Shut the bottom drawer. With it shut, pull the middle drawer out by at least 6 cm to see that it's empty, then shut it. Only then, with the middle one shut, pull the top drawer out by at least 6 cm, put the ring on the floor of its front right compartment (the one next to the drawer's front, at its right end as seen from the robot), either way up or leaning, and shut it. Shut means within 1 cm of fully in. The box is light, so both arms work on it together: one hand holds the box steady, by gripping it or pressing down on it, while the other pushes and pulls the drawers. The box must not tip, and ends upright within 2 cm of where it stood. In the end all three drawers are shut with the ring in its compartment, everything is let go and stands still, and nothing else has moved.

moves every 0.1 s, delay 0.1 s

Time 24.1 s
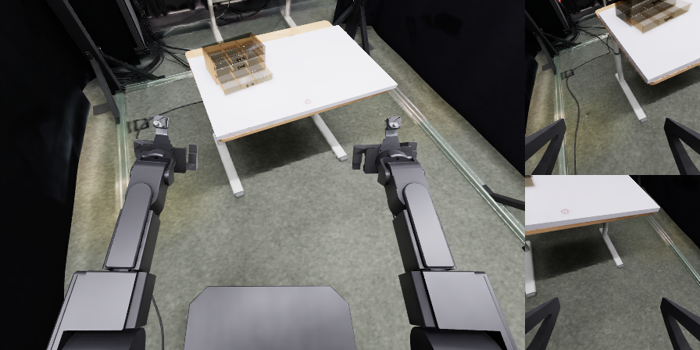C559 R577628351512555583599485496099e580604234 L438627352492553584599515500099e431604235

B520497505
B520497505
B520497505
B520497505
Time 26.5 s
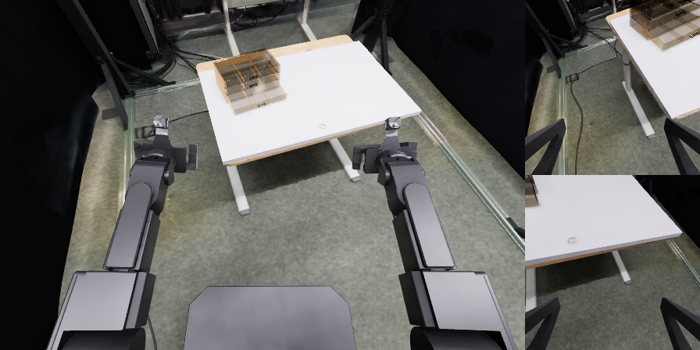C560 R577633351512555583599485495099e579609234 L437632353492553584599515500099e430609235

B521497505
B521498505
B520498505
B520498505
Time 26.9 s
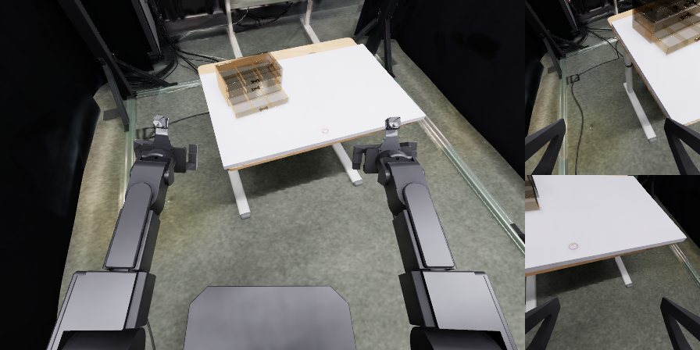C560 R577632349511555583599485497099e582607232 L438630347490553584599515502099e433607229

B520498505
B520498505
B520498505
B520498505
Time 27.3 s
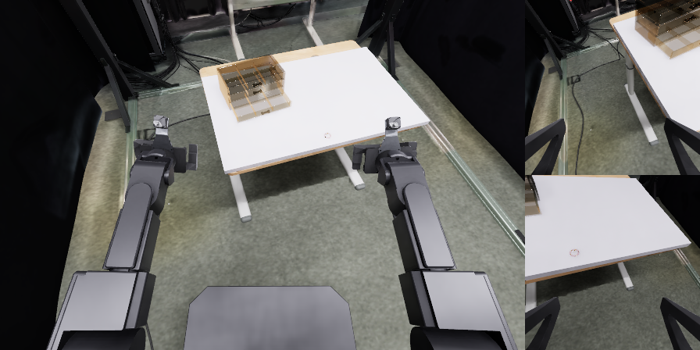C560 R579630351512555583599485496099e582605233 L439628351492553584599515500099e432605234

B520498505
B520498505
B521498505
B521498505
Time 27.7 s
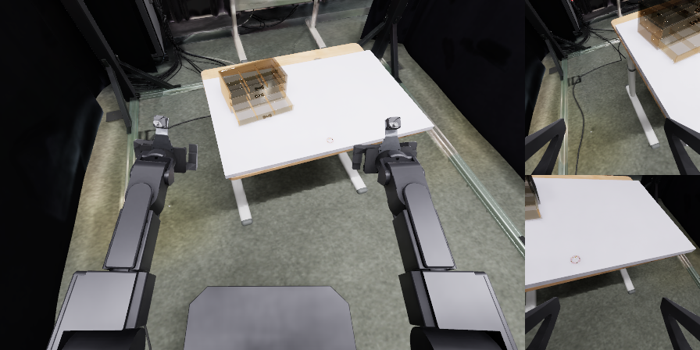C561 R576630342513555583599485495099e577605225 L436628344492553585599515499099e428605227

B521498505
B521498505
B520499505
B520499505
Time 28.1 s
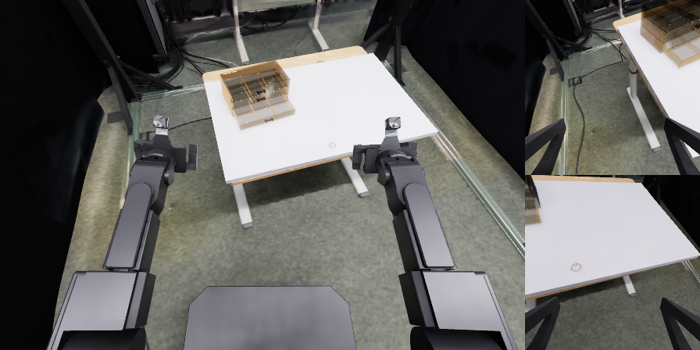C560 R579631349511555583599485496099e582607231 L440630349491553584599515501099e433607231

B520499505
B520499505
B520499505
B520499505
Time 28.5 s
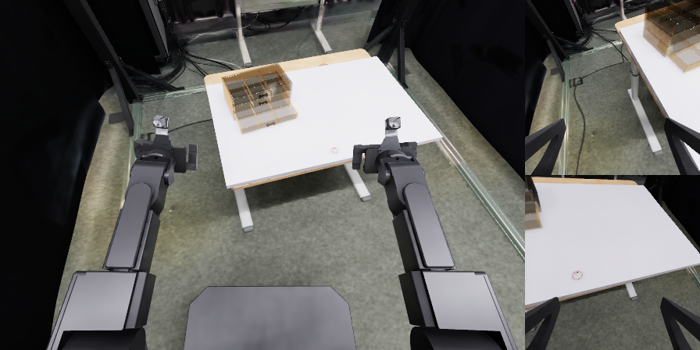C560 R580632349512555583599485496099e583607232 L440630349491553584599515501099e434607231

B520499505
B521499505
B521499505
B521499505
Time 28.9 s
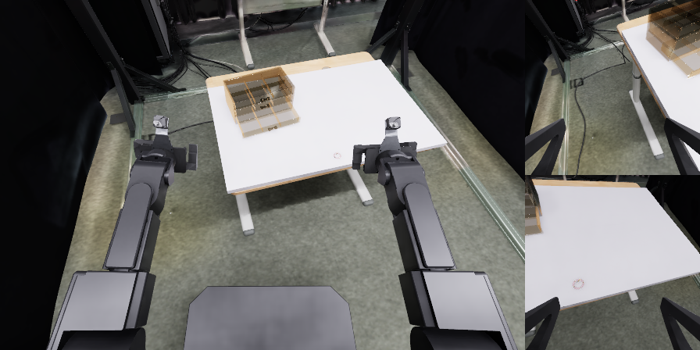C560 R576632348512555583599485496099e579607231 L437630348491553584599515500099e430607230

B521499505
B520499505
B520499505
B520499505
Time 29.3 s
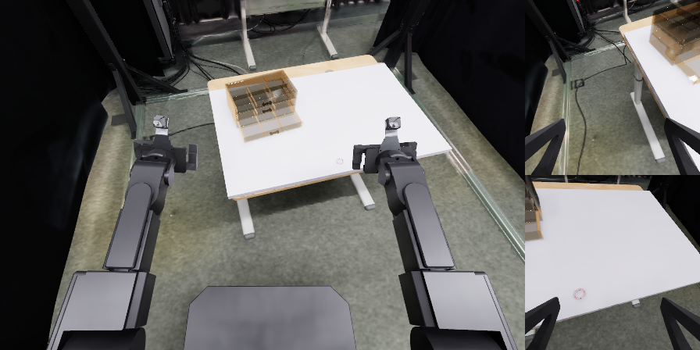C560 R579631350512555583599485495099e581607233 L439630351492553584599515500099e432607234

B520499505
B520499505
B521499505
B521499505
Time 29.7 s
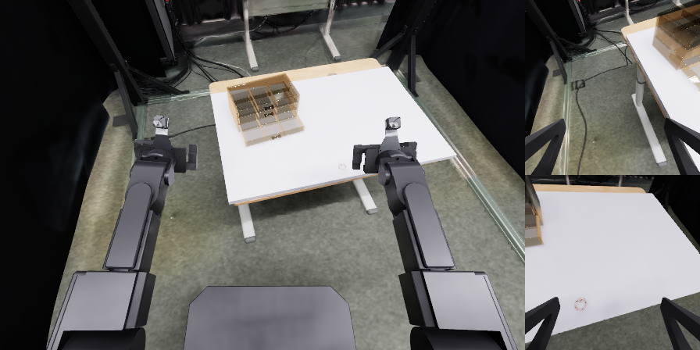C560 R581630350512555583599485495099e584606233 L442629351492553584599515500099e434606233

B521499505
B521499505
B520499506
B520499505
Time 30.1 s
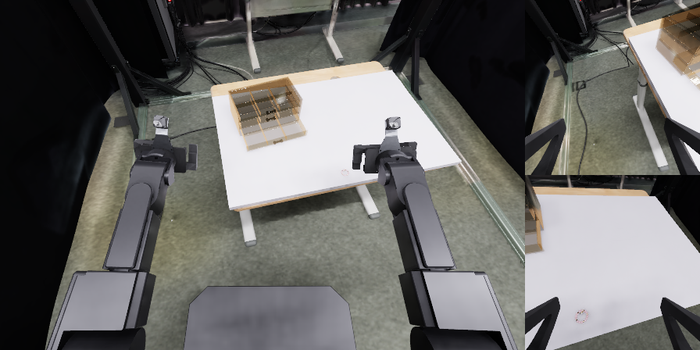C560 R578631350511555583599485496099e582607233 L439630350491553584599515501099e432607232

B520499505
B520499505
B520499505
B520499505
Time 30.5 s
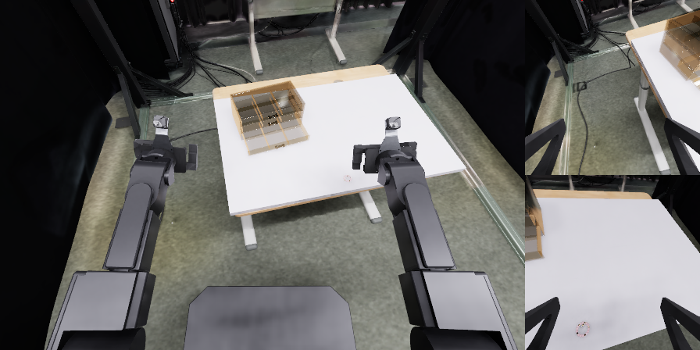C560 R578631351512555583599485496099e581606234 L438629351491553584599515501099e432606233

B520499505
B521498505
B521498505
B521498505
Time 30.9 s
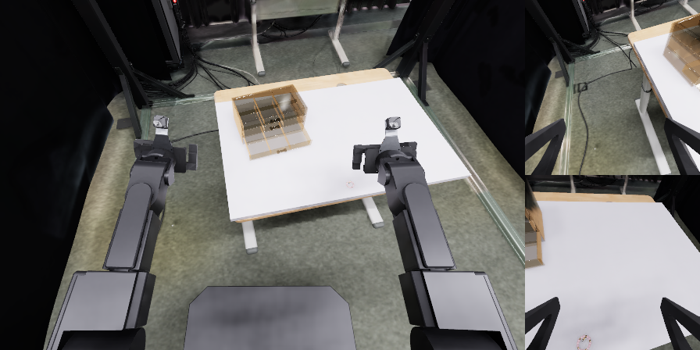C561 R579632349512555583599485496099e582608232 L439631349491553584599515500099e432608232

B521499505
B520499505
B520499505
B520499505
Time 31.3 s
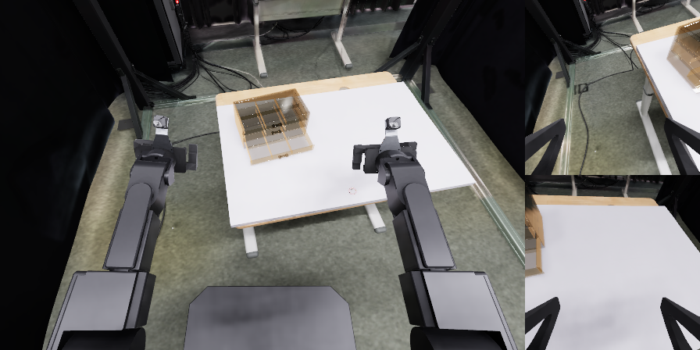C560 R579631350512555583599485496099e582606233 L439629350492553584599515500099e432606233

B520499505
B520499505
B521499505
B521499505
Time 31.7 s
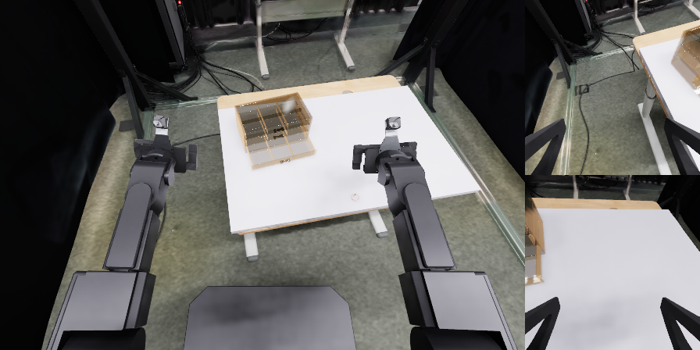C560 R580632346512555583599485496099e583607228 L441630346491553584599515501099e434607228

B521499505
B521499505
B520499505
B520499505
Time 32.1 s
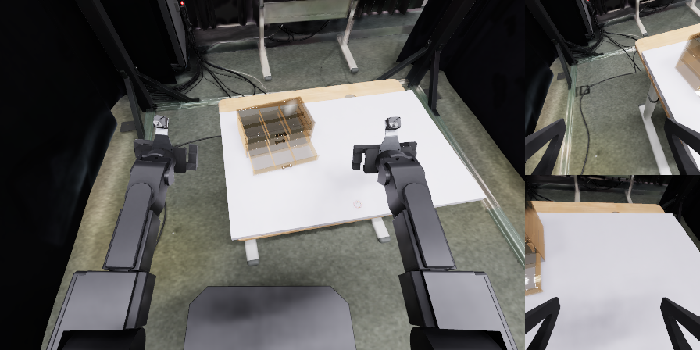C560 R575632347512555583599485496099e578607230 L435630348491553584599515500099e429607230

B520499505
B520499505
B520499505
B521499505
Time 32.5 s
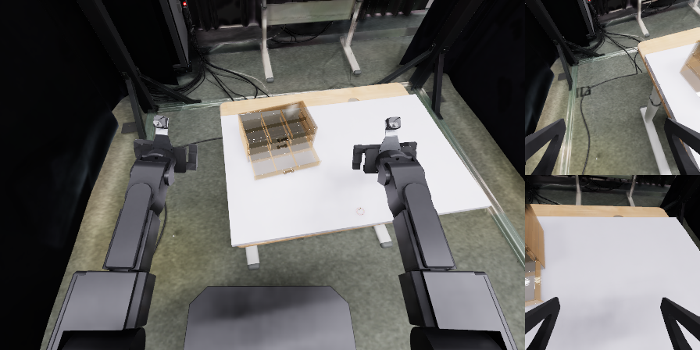C560 R577631349512555583599485496099e580606232 L437629350492553584599515500099e430606232

B521499505
B521499505
B521498505
B520498505
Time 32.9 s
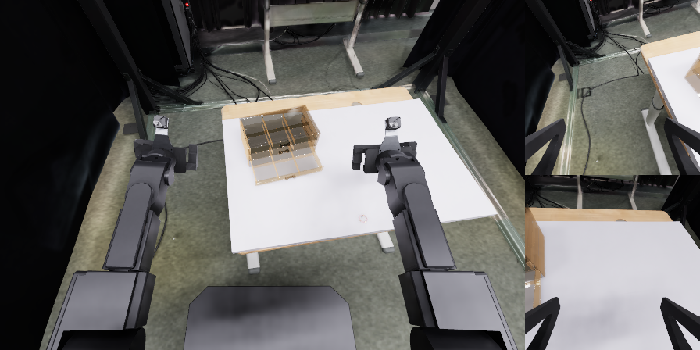C560 R578632348512555583599485496099e581607230 L439630348492553584599515500099e432607230

B520498506
B520499505
B515500504
B511500502
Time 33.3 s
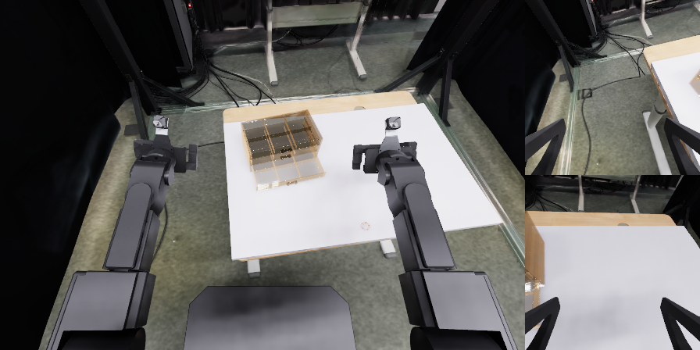C560 R578632346511555583599485496099e582608228 L439631346491553584599515501099e432608228

B506500501
hold
hold
hold
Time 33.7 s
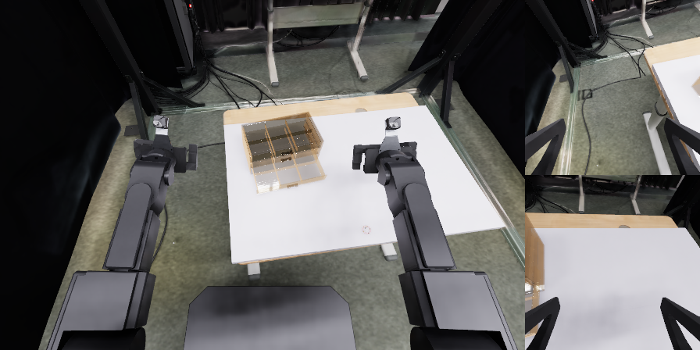C560 R578633348512555583599485496099e580609230 L439632349492553584599515500099e432609231

hold
R489508494500498501494 L514502503499502499491
R477515489501496502494 L528502507497504498491
R460529478500493504486 L548503513496506497480
R446540470498491505490 L563500519496508496485
R442544468498491506485 L570505519494509494476
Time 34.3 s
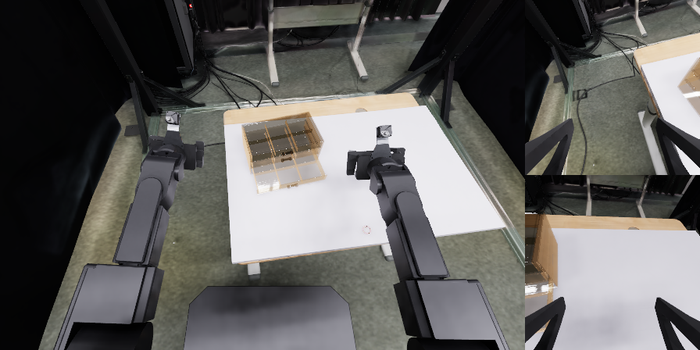C560 R569637345506552585599488501086e578610227 L449631351497556583599514494078e435609235

R445544469498491505490 L566509517493508495485
R446544470497491504486 L564513516493508496478
R444543471497491504491 L566515516493508496487
R442541475497492505489 L564519515493508497479
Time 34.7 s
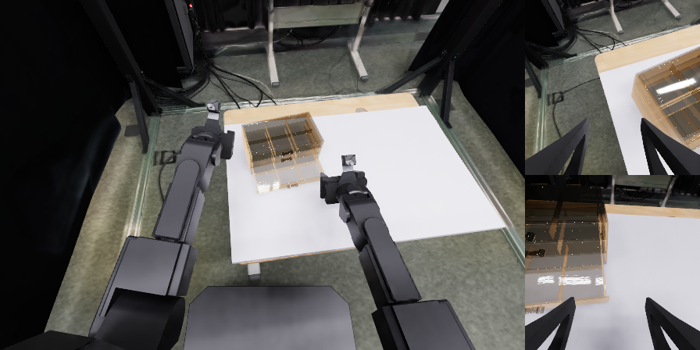C560 R548650335492550586599494513066e571611220 L473632358509561579598507483048e445609246

R440540477498492505494 L563521515493508497487e523490534
R451534481497493503494 L550520511493506497487e515490530
R462529483496495502500 L538517507495505499495
R481517490498498501500 L521512502496502499500
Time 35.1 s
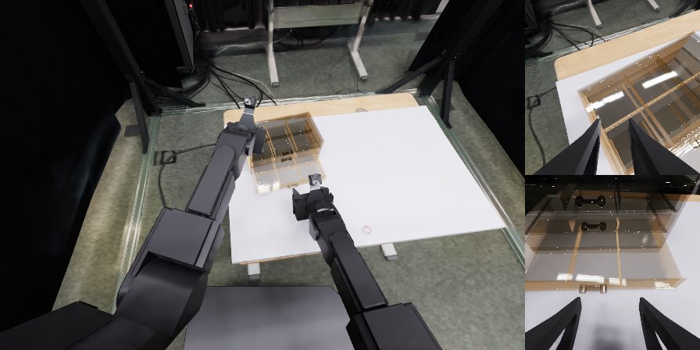C560 R527661329480549585597500523055e563612219 L495637365519565573597501474025e453606257

R491510494e502500502 L512509499497502500500
R497505497e505500502 L506505500
R497504497 L504504500
R503505498 L504503500
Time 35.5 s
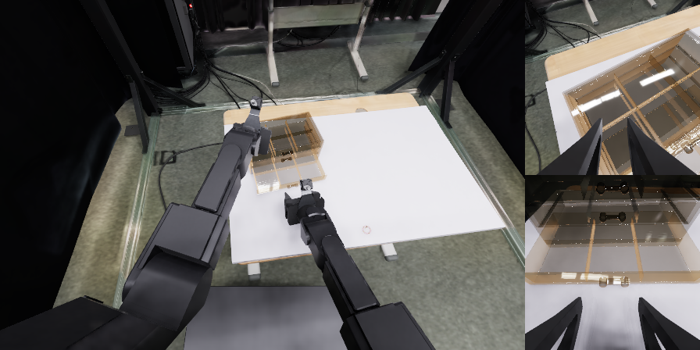C560 R524663327479549584597501523055e562612220 L497639364520567572596501473025e455605259

R502505498 L504503500
R502504498 L504502500
R500503498 L503502500
L503501500
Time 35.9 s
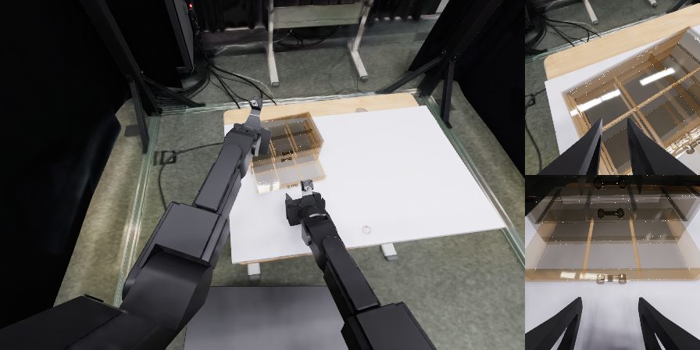C560 R525664327480550584597501523055e563612220 L497640364520567571596501473025e455605259

L502500500
hold
hold
hold
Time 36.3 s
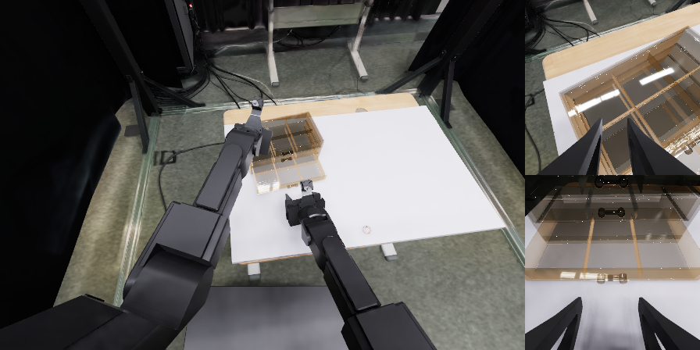C560 R525664327479550584597501523055e563612220 L497640364520567571596501472025e455605259

R500501504 L501503494500499499500
R499502509500499500500 L501507488500498499500
R499503511 L501509487
R499499517501499500500 L500512486
R499498517e506500518 L498509490e489502496
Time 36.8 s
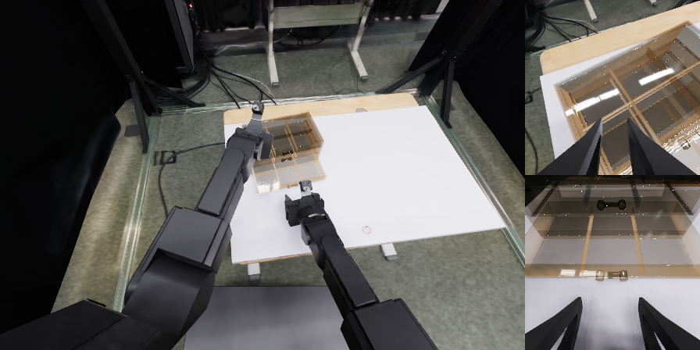C560 R524666329479551583597500524055e563612223 L498642362520567571596500474025e455606257

R499499514501499500500e507499518 L497509491e487501498
R498499517 L493509493
R497499521 L488508495
R492496532 L487508495
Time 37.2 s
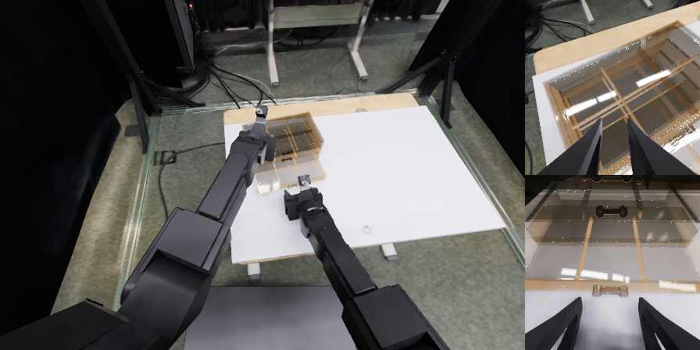C560 R524667334478551583597499526055e564612230 L501642361522566572596498473025e454606257

R489496538 L487508495
R485495539 L487508495e486500500
R485495536 L487508495e485500501
R489497527 L489507497499500503500
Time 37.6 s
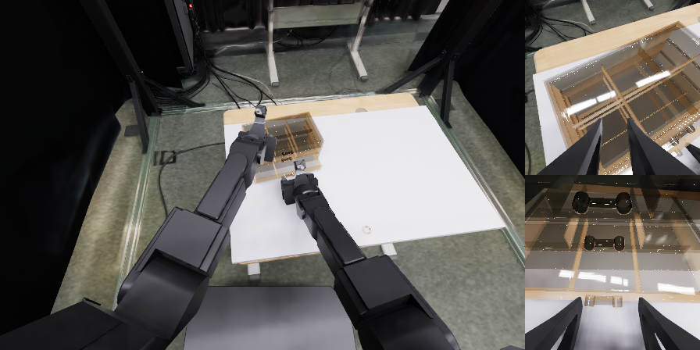C560 R521666347478551583597499526055e562610242 L500642360521566572596499472025e453605258

R492499520e498494526 L494506498
R494499511e501496515 L495506498
R494498506 L496506498
R501486501 L497506498
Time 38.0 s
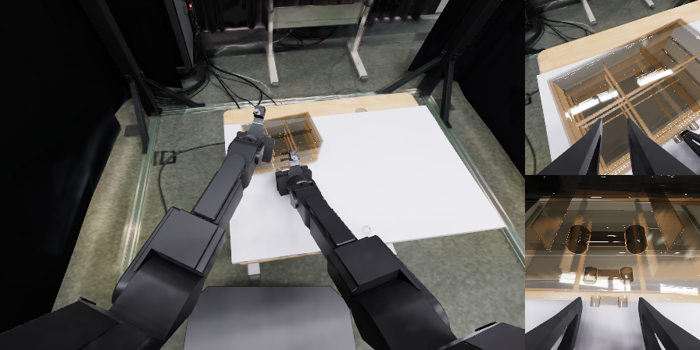C560 R519666351478551583597500525055e561609248 L499642360520566572596500473025e451605258

R502474498 L497506497
R500465505504500501500 L497506497
R496473506504500501500 L497505498e491498504
R495485505 L498505498e491498504
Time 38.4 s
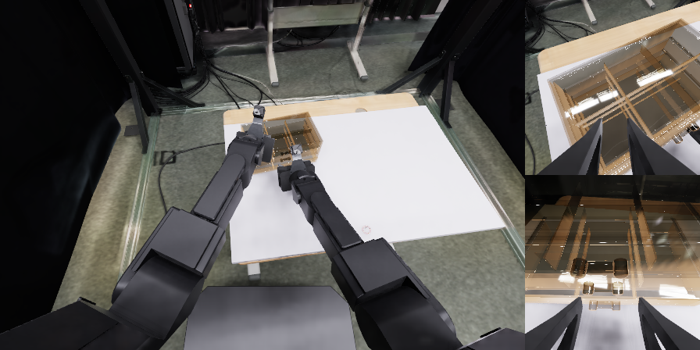C560 R520659352479552583597500525055e562609246 L499642360520566572597498475025e451605258

R496490503 L497506498500501503500
R496492502 L498505498
R496492502 L499506498
R496492502 L499505498
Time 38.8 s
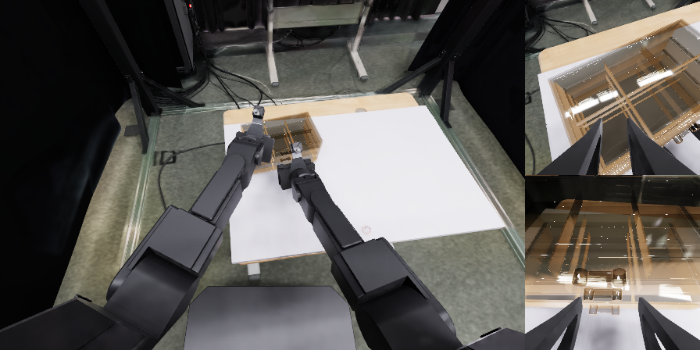C560 R520659352479551583597500525055e562609246 L499642360520566573597499474025e449605259

R496492502 L499505498
R497495501 L498505498
L498505499
L498505499
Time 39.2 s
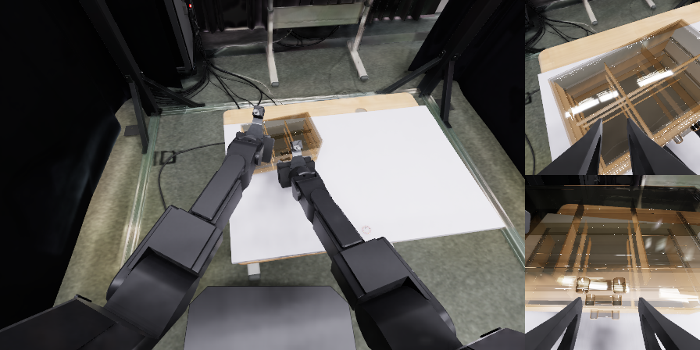C560 R519657353478550584597499525055e562609246 L499642360520566573597499474025e449605259

L498505499
L498505499
L498505499
L498505499
L498505499
L498505499
L498505499
L498505499
L498505499
L498505499
R496501500499499501500 L498505499
R493501500 L498505499
R494501501500500501469 L498505499
R495501501500500501469 L498505498
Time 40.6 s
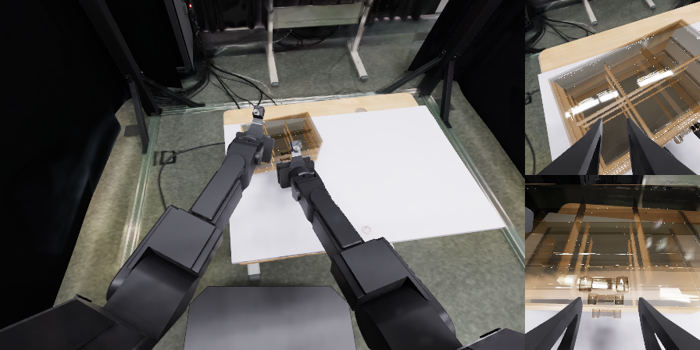C560 R518657353478550584597500526048e562609246 L499642360520566573597499474025e449605259

R498502501499500500482 L498505499
R499501501499500500493 L498505498
R499501501500500500493 L498505498
R499502501500500500493 L498505498
R502501489 L498505498
R506501477 L498505499
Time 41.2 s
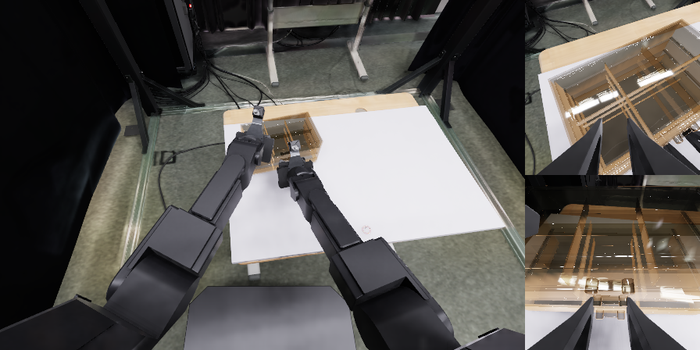C560 R518657352478550584597500525032e562610244 L498642360520566573597500474025e449605259

R509501464 L498505498
R510501460e519505463 L499505498
R510501464e519503468 L499505498
R509501468 L499505498
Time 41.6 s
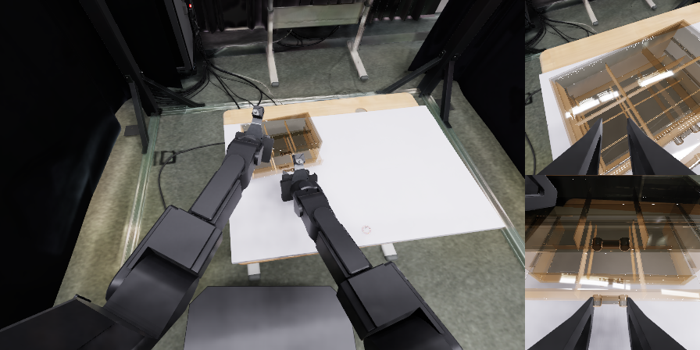C560 R521657339478550584597500525032e565611234 L498642360520565573597500474025e449605259

R506501481 L500505498
R504501492 L499505498
R502501498 L499505498
R502501498 L499505498
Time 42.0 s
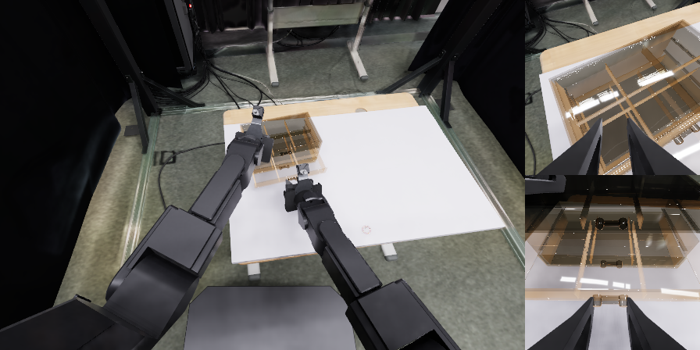C560 R522657335478550584597500525032e568612229 L498642360520565573597500474025e449605259

R502501498 L499505498
R502501498 L499505498
R502501498 L499505498
R502501499 L500505498
R502501499 L500505498
L499505498
L500505498
L500505498
L500505498
R498501511 L500505498
R495501522 L500505498
R491501534 L500505498
R490502542 L500505498
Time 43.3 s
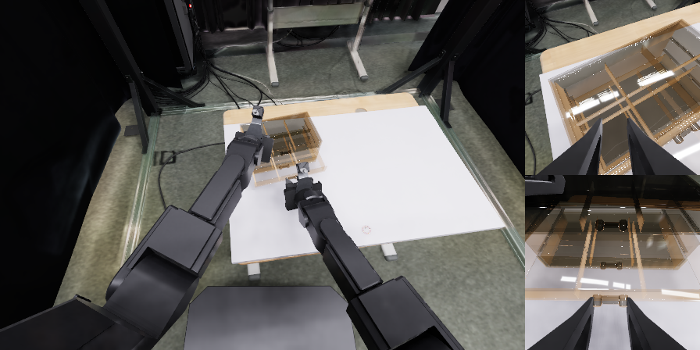C560 R521657338477550584597500526032e567611232 L498642360520565573597500474025e449605259

R491502536 L500505498
R493503529 L500505498
R495503521 L500505498
R495503518 L500505498
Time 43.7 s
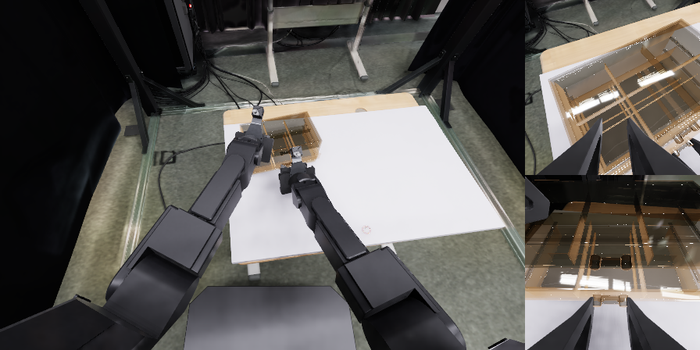C560 R518657349477550584597500526032e564610243 L498642360520565573597500474025e449605259

R497503512499500500522e499496516 L500505498
R498503508499500500522e500497512 L500505498
R498501506500500499515 L500505498
R501498507 L500505498
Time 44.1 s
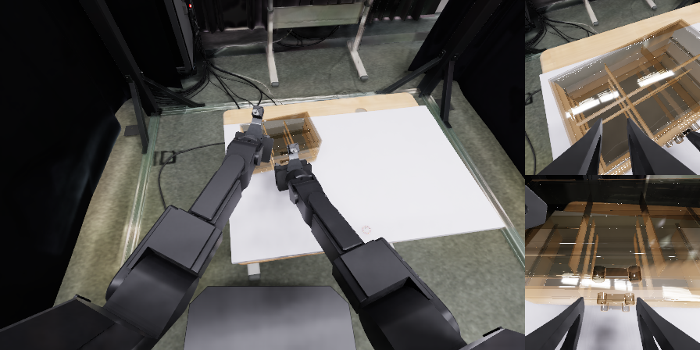C560 R517658351477551583596501526052e563609247 L498642360520565573597500474025e449605259

R500498507 L500505498
R500497507 L500505498
R499497507 L500505498
R500486501 L500505498
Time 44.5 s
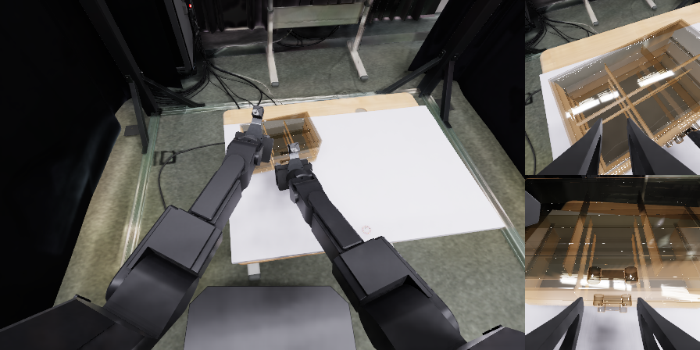C560 R517658352477551583597501526052e563609247 L498642360520565573597500474025e449605259

R501477495 L500505498
R498469499503500501500 L500505498
R498476502503499501500 L500505498
R498491500 L500505498
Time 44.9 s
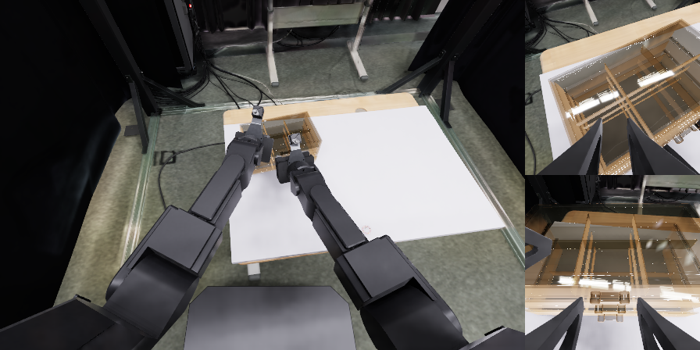C560 R517650353478551583597501525052e564609247 L498642360520565573597500474025e449605259

R500496499 L500505498
R500498498 L500505498
R500498497 L500505498
R500498498 L500505498
R500497498 L500505498
R499498498 L500505498
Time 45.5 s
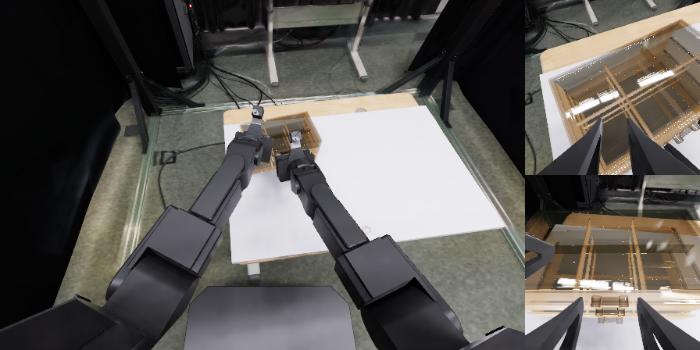C560 R517649353478550583597501526052e564609247 L498642360520565573597500474025e449605259

R499500498 L500505498
R499501497 L500505498
R499502497 L500505498
R499503497 L500505498
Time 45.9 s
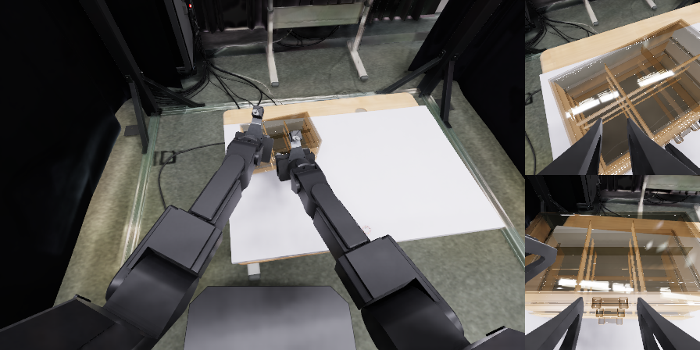C560 R517648353477550584597500526052e565609247 L498642360520565573597500474025e449605259

R500503498 L500505498
R500502499 L500505498
L500505498
L500505498
R500502501 L500505498
R501502503499501500500 L500505498
R501502503499501500471 L500505498
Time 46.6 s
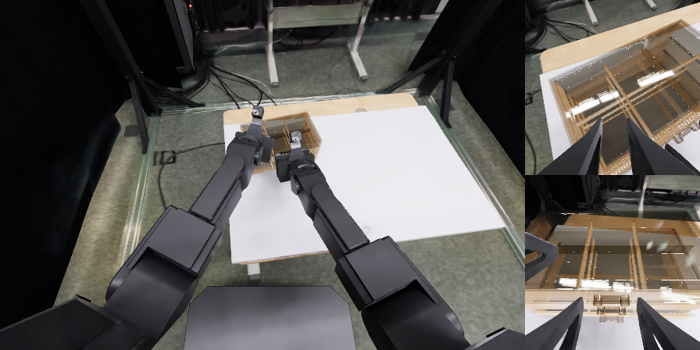C560 R517648353477550584597500526052e565609246 L498642360520565573597500474025e449605259

R500500503500501501471 L500505498
R500500504500500501484 L500505498
R500501503499500500493 L500505498
R500501503499500500493 L500505498
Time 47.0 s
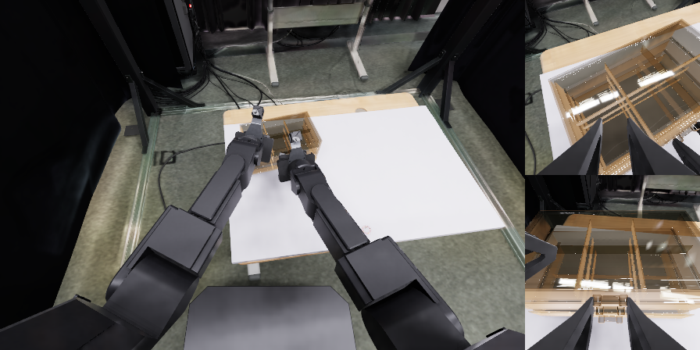C560 R517648353478550584597500526032e565609246 L498642360520565573597500474025e449605259

R500500503500500501493 L500505498
R503502490 L500505498
R506503477 L500505498
R509501465 L500505498
R511501459 L500505498
R511501462 L500505498
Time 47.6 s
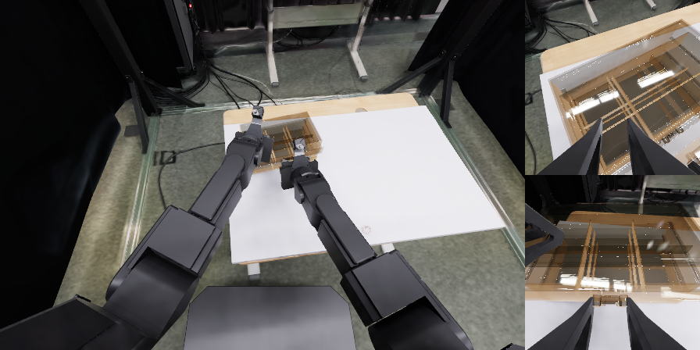C560 R520648344477550584597501526032e568610238 L498642360520565573597500474025e449605259

R510500466 L500505498
R507499475 L500505498
R505501481 L500505498
R503500491500501499522 L500505498
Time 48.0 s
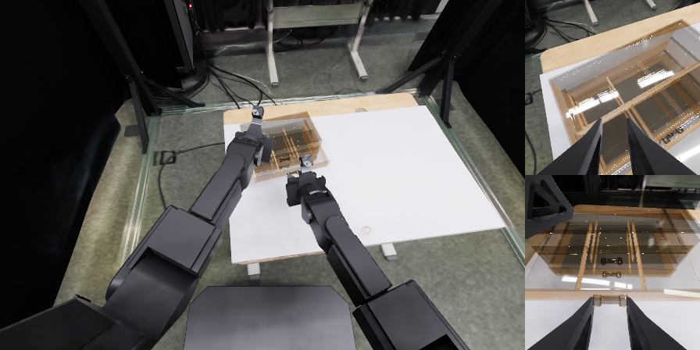C560 R522648334477550584597502526032e571611228 L498642360520565573597500474025e449605259

R502501494500501499522 L500505498
R501500496500500500515 L500505498
R500498498 L500505498
R501498498 L500505498
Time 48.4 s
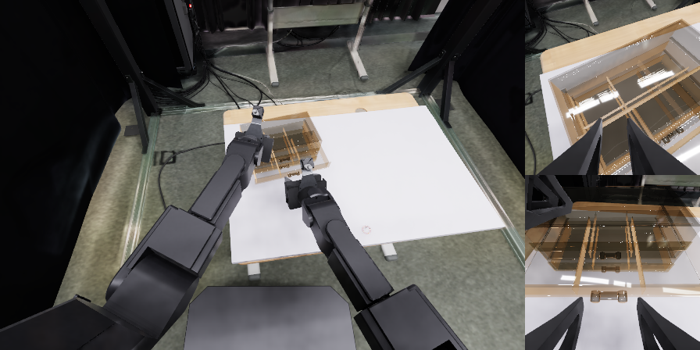C560 R523649333478551583597501525052e571611227 L498642360520565573597500474025e449605259

R501498498 L500505498
R500498498 L500505498
R507498487496500499500 L500505498
R514497475492500498500 L500505498
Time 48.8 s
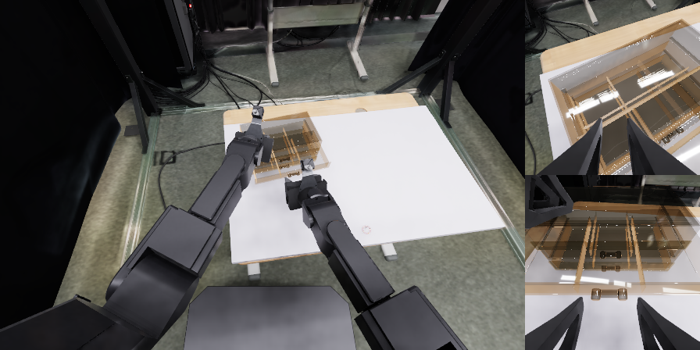C560 R523649331478553582597501526052e573611225 L498642360520565573597500474025e449605259

R533497467485500496500 L500505498
R547498467479500495500 L500505498
R557491474481501493508 L500505498
R559490476481502493508 L500505498
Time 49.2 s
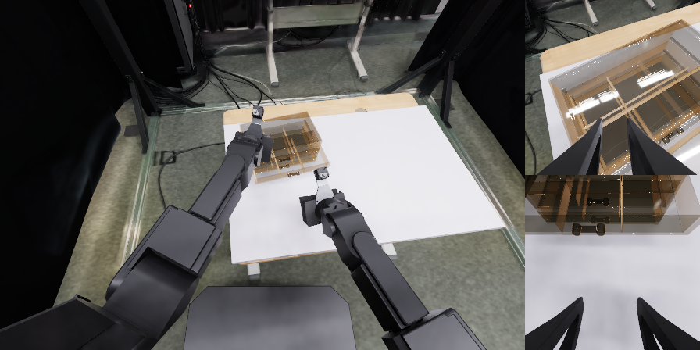C560 R536652317481575564596502527054e582609219 L498642360520565573597500474025e449605259

R554493473479501494508 L500505498
R555495472479500494505 L500505498
R557495473479501493506 L500505498
R559496471478501492500 L500505498
